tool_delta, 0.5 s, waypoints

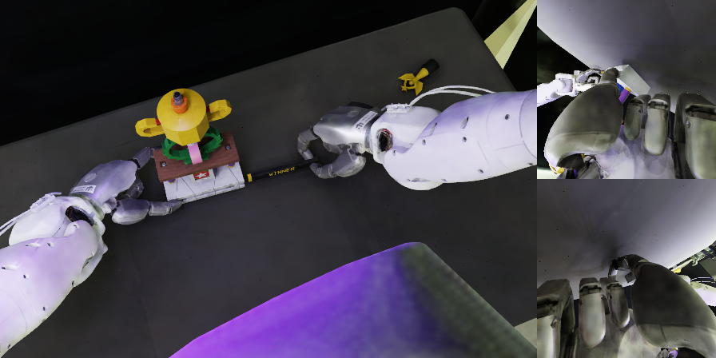R 72 777 347, -46 86 -20, 35 -3 -94, 4, tips -25 -90 193, -21 -98 190, -14 -76 99, 6 -79 90, 22 -88 79. L -174 769 302, 61 77 18, -28 -1 96, 70, tips -54 58 199, -52 142 199, -18 73 100, 1 74 93, 22 80 85. Camera 789, 0 93 38, 100 0 0

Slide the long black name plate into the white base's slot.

R494500504499500499496t500500500 L500500500500500500457i500500500r500500500
